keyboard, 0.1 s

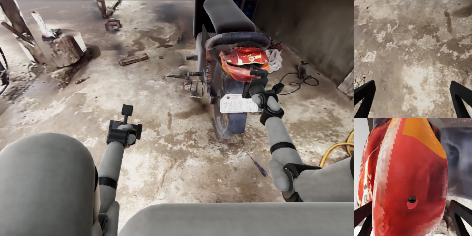R 323 429 674, -2 -8 100, 0 100 8, 88. L -231 617 533, -14 65 75, 98 21 -1, 89. Base. Camera 1120, 0 72 70, 100 0 0

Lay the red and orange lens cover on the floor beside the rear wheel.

R> r1
